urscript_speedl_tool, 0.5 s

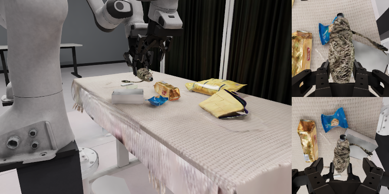R 19 99 822, -20 90 38, -89 -1 -45, 72. L -21 164 910, 13 94 -31, -92 0 -39, 38. Camera 287, 0 29 96, 100 0 0

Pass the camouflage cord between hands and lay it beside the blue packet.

speedl(in_tool([-0.002, 0.000, 0.017, 0.00, 0.01, 0.00]), a=5) # right
rq_move(39) # right
speedl(in_tool([0.004, -0.001, 0.006, 0.03, 0.00, -0.10]), a=5) # left
rq_move(254) # left
